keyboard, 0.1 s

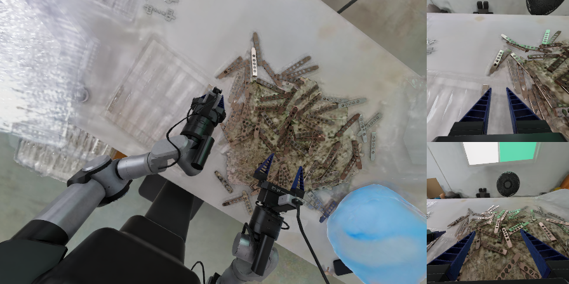R 239 575 -170, 40 29 87, 90 4 -43, 103. L 18 702 52, 35 64 68, 89 -1 -46, 36. Camera 756, 0 98 -18, 100 0 0

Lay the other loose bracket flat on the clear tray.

L> d11 r1 w4 q1
